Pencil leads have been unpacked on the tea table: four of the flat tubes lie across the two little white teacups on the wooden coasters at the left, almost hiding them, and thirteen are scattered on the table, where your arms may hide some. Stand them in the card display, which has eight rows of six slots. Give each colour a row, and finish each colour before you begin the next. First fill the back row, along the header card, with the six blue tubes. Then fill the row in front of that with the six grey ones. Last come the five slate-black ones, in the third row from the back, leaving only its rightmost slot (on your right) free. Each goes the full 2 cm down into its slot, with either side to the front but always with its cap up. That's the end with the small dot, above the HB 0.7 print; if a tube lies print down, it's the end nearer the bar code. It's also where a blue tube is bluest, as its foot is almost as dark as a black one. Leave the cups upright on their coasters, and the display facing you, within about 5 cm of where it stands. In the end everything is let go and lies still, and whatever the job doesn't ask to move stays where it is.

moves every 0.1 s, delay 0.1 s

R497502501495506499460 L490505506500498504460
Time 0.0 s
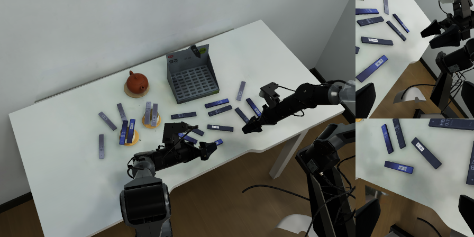C557 R564755404439580502562546563100 L522740376576543549563433462100

R494505502489512498460 L479511512499496508460
R491506503486516497460 L471514517499494512460
R489505505486518497466 L467514520500494513473
R488505505486518497478 L466513520500494513486
R488506505486519497492 L465513519500494513500
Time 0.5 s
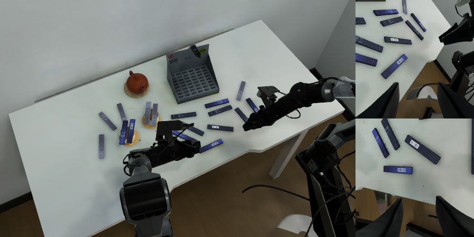C557 R562758404443582498574553542037 L513746381567553552573440467042

R487506505486519497500 L464512518500494513500
R487506504486519497500 L463511518499494513500
R487506504486518497500 L462510517499494513500
R487506503486518496500 L461510516499494513500
R487506503487518496500 L461510515499495513500
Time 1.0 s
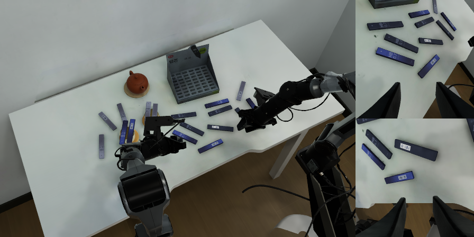C557 R557761404446584495584554509033 L499751387552565555585454473040

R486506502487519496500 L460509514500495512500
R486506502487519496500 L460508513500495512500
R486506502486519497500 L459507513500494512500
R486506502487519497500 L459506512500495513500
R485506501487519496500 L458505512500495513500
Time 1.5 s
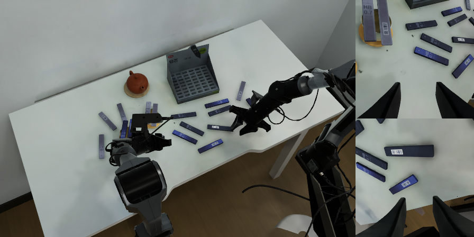C557 R553764404450586491585546476033 L483756391537573557593468481040

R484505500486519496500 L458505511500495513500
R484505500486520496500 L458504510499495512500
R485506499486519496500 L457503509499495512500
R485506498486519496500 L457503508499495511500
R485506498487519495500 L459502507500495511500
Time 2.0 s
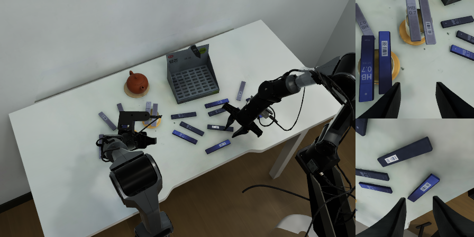C557 R547767404453587488577533445033 L467759394522579557598483486040

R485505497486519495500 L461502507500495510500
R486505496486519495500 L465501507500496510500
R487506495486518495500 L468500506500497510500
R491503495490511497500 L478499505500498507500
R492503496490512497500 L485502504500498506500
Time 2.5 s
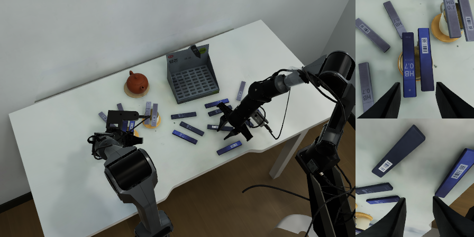C557 R541770403455588484560517422033 L454761396509582556599495491040

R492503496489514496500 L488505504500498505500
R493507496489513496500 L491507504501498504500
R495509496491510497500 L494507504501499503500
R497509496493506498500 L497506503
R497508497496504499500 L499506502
